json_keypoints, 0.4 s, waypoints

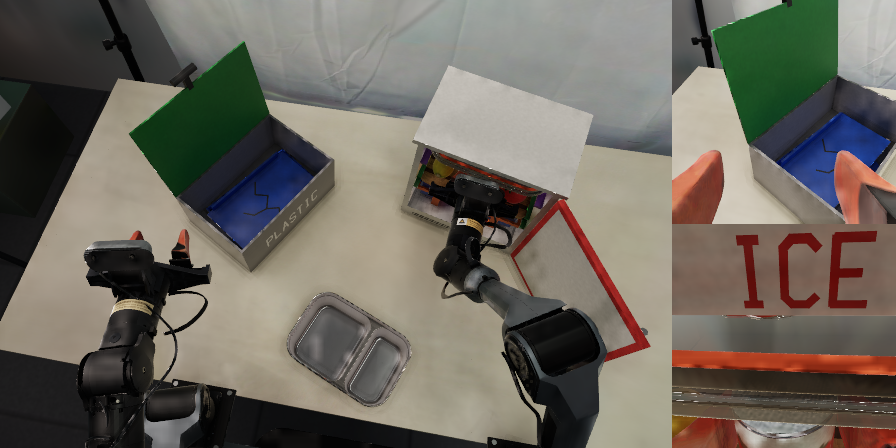R 508 -157 167, 98 -15 -14, -15 -99 -1, 54. L 216 337 313, 91 18 -38, 19 -98 -2, 59. Camera -19 33 970, 42 7 -90, 17 -99 0
{"right": {"points": [390.7, -138.9, 184.2, 513.8, -120.7, 167.6, 502.5, -193.4, 166.8]}, "left": {"points": [107.1, 315.5, 358.7, 223.4, 298.4, 312.3, 208.2, 376.3, 313.5]}}

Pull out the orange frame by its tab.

{"right": {"points": [317.4, -127.0, 185.4, 440.0, -110.2, 164.8, 428.3, -181.9, 165.1]}, "left": {"points": [107.1, 315.5, 358.7, 223.4, 298.7, 312.2, 208.2, 376.2, 313.4]}}
